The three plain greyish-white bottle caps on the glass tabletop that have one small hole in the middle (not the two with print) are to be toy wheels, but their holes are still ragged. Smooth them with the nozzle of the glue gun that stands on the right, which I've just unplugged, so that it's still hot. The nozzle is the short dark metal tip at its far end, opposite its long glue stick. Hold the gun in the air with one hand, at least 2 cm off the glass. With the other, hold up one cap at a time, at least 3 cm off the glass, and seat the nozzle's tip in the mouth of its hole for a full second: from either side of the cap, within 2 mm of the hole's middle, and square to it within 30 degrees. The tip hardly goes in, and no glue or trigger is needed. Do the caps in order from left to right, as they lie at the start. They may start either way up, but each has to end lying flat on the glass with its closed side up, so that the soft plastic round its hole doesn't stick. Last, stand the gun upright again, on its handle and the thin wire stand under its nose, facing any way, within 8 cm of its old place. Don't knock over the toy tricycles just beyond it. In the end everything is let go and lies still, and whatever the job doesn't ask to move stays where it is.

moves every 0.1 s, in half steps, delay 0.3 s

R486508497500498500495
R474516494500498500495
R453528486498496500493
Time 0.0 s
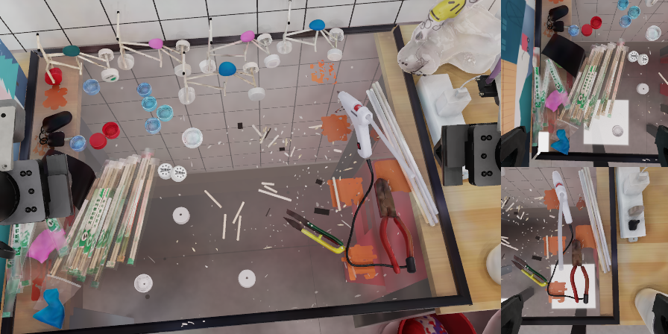C568 R570640311495588547600501508090 L432642300495589546599501510089

R435530485502494498495
R437524487506496499500
R437524491508498499495
R438526493508502499495
R432530494506500500500
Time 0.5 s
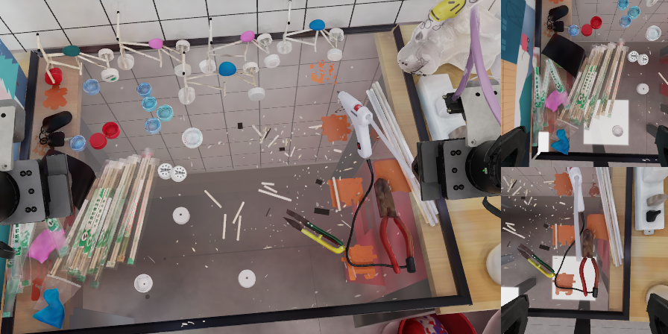C568 R562646308493591541599502514082 L432642300495588546599501510089

R432532494506502500495
R432530494508502501495
R430530494508502501500
R430530494508504503495
R430530496508504503495
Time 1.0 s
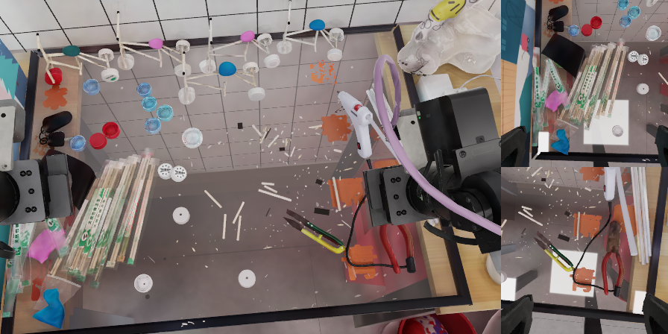C568 R549654304492592539598500520076 L432642300495588546599501510089

R428534496508504503500
R426538496506502502495
R424540496504502502495
R424538498504502502500
R422538496506502502495
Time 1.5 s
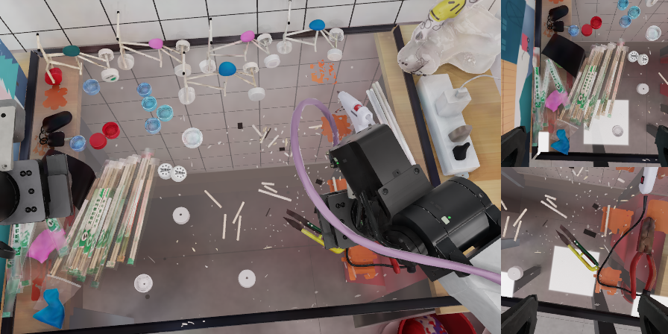C568 R533663298491592538597499526069 L432642300495588546599501510089

R422540496506502502495
R422540494506502502500
R422540496504502502495
R420540493504500502495
R420540493504500502500
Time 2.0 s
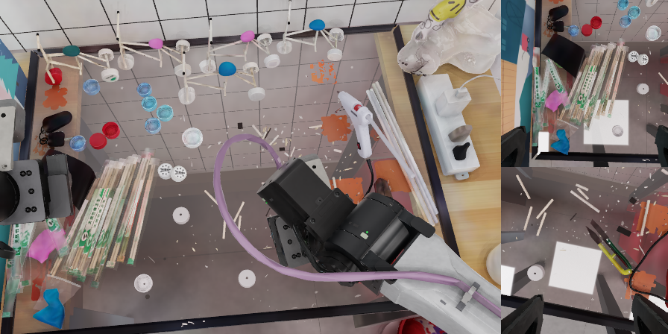C568 R518672295490593535595498531061 L432642300495588546599501510089

R418538491506498504495
R416536493506498504495
R412532493505498506500
R410530495505498506495
R406528494505498508495
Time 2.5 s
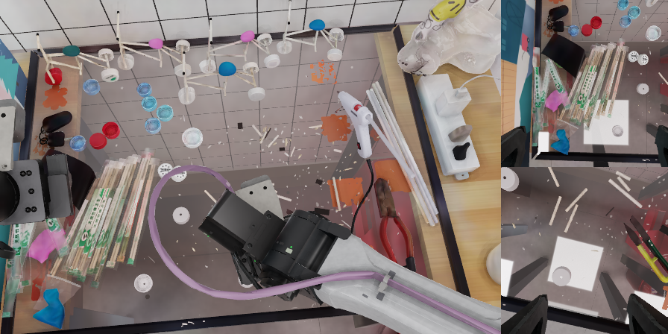C568 R504683290491594533594497535054 L432642300495588546599501510089

R406526494505498508500
R406528492505496506500
R406530492505496506500
R410528491503496506500
R408526490503498506500
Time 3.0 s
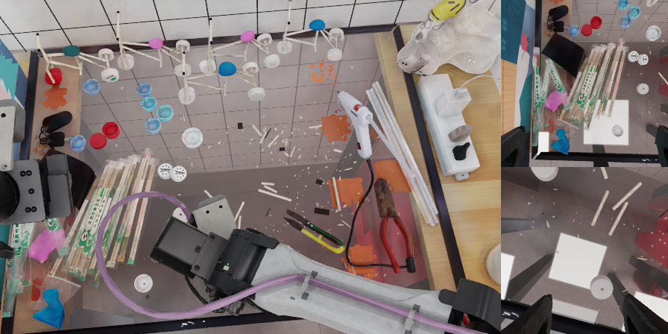C568 R489693287491595530592496540049 L432642300495588546599501510089

R407522488503498506500
R425512490505500506500
R433508488506500504500
R441502491504502502500
R444502493504504502500
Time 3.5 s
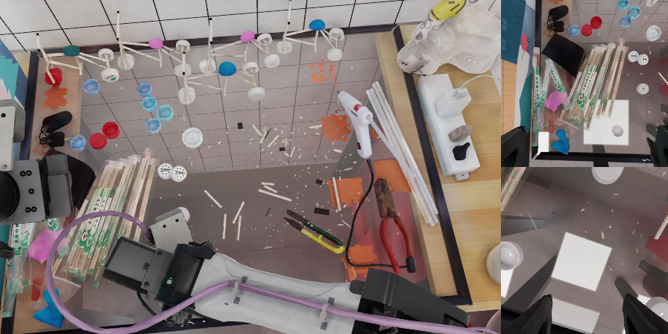C568 R474700284489595529590497543049 L432642300495588546599501510089

R456504492
R471506492
R473506492
R474504494
R478504494
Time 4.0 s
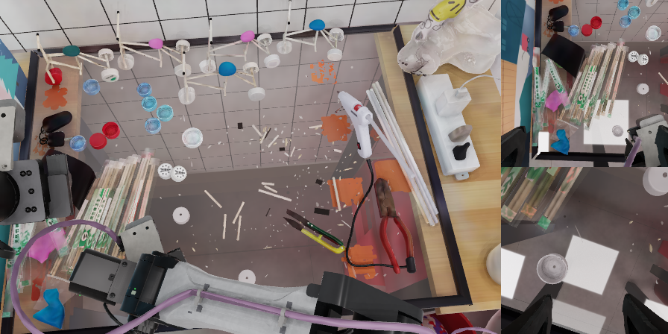C568 R462701282486595529590500544049 L432642300495588546599501510089

R484502497
R484502497
R484502495
R480504494
R486504495
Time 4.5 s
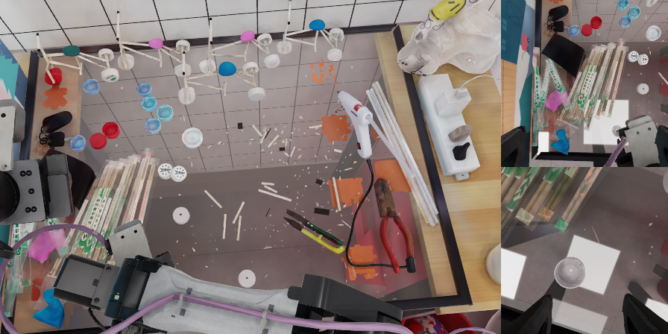C568 R458702281486595529590500543049 L432642300495588546599501510089

R492502497
hold
hold
R496500500
R496500500
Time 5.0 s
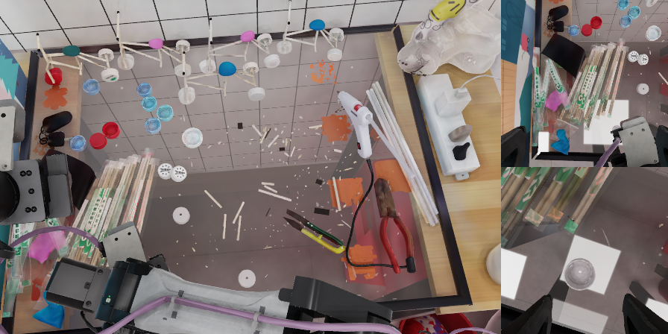C568 R456703280486595529590500543049 L432642300495588546599501510089

R496500500
hold
hold
hold
hold
